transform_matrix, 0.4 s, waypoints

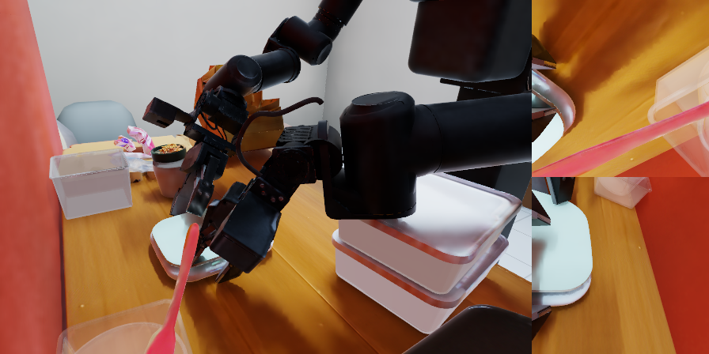R 549 -37 45, 53 50 -68, 17 -85 -50, 75. L 548 91 34, 41 -34 -85, 65 -55 53, 38. Camera 659 462 341, -42 -81 -41, -89 46 2
right matrix: 0.834 0.166 0.527 0.549 -0.149 -0.851 0.504 -0.037 0.531 -0.499 -0.685 0.045; gripper: 0.075
left matrix: 0.640 0.649 0.412 0.548 0.768 -0.545 -0.335 0.091 0.007 0.531 -0.847 0.034; gripper: 0.038

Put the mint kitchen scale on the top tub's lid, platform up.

right matrix: 0.837 0.173 0.518 0.543 -0.152 -0.837 0.526 -0.026 0.525 -0.519 -0.674 0.064; gripper: 0.073
left matrix: 0.649 0.640 0.411 0.542 0.761 -0.543 -0.355 0.084 -0.004 0.544 -0.839 0.052; gripper: 0.033
